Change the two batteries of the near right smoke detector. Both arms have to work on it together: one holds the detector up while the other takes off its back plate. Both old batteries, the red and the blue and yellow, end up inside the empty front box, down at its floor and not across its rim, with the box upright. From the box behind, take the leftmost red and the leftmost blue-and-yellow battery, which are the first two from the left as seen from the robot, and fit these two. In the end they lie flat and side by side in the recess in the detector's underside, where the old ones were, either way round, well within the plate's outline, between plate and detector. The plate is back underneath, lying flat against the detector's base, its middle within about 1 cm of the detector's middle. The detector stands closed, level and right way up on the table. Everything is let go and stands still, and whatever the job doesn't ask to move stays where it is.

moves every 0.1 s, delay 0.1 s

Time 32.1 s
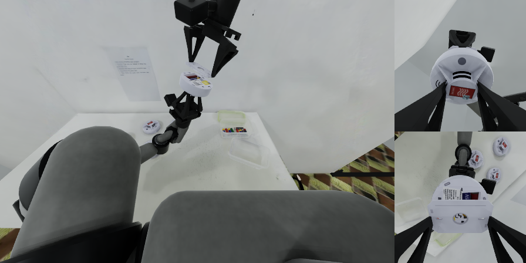C546 R503530336467594498427476564077e584486271 L497543335534406501432475431043e421573267

R545480506
R552486507 Le504510496
R559498508 L511508499498506506490e503507499
R565506511 L525518496496513513490
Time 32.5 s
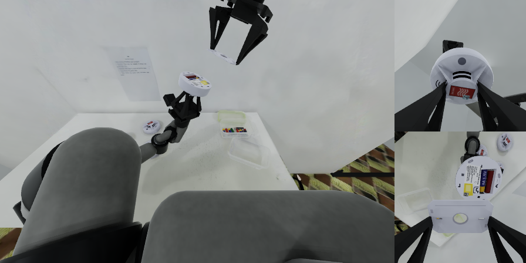C546 R519522337467594499426475563077e590487265 L497544336536407501432473432043e421574267

R568517511 L530521497495515517490
R568523509 L527517500496513517490
R564532506 L528516498496514517490
R561537505 L529518498496515517490
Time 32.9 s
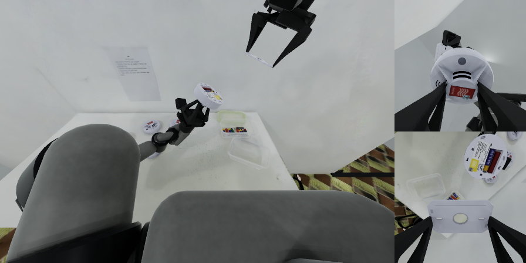C546 R544527340466594500427474563077e598491260 L508553335556417500428452449043e421572270

R559541503 L529518498496515517490
R558541503 L529516498496514516490
R536526502 L529516498496514516490
R512512501 L529517498496514517490
